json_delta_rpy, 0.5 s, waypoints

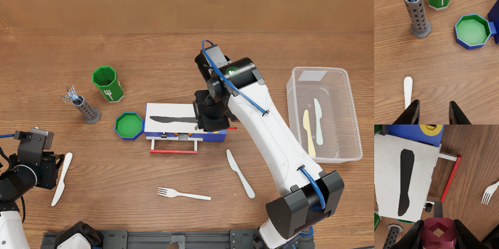R 305 -65 204, -2 29 -96, -98 -21 -5, 26. L 211 304 213, 59 -14 -80, -21 -98 1, 26. Camera 53 -32 861, 35 1 -94, -1 -100 -1

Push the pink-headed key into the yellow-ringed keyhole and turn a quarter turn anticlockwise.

{"right": {"position": {"x": 19.8, "y": -48.4, "z": -35.7}, "rotation": {"roll": -11.3, "pitch": -4.5, "yaw": -13.9}, "grip": 0.21}, "left": {"position": {"x": 0.8, "y": 17.7, "z": -0.5}, "rotation": {"roll": 0.8, "pitch": 2.4, "yaw": 6.6}}}
